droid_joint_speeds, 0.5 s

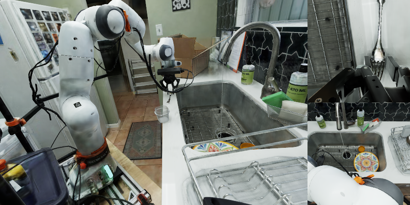R joints -5 17 15 -111 -8 124 -23, 587 82 259, -7 -5 -100, -59 81 0, 33. Camera -93 -593 659, 55 71 -43, 74 -66 -14

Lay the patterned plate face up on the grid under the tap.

[0.03, -0.01, -0.10, 0.20, -0.11, -0.26, 0.29, 0.64]
